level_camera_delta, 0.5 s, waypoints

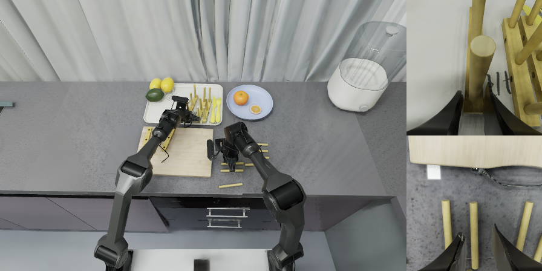R 79 890 484, -4 99 10, -3 -10 99, 24. L -95 914 733, 21 70 68, 95 0 -30, 17. Camera 942, -2 83 56, 100 3 0

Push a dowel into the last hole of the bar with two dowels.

R501501499499500499499 L501505498499500499515
